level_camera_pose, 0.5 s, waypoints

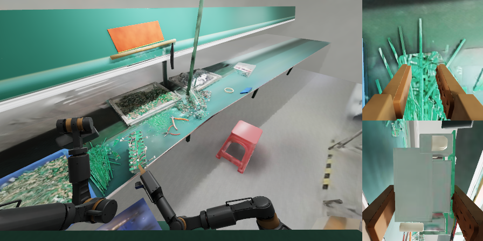R -190 581 270, -64 0 77, 0 -100 1, 39. L -521 558 417, -34 86 39, 76 1 65, 20. Base. Camera 661, 0 69 73, 100 0 0
R452645318436500577500400501039 L370640354466586539576501565020 B500500500

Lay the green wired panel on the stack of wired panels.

R490635343467500594503400501000
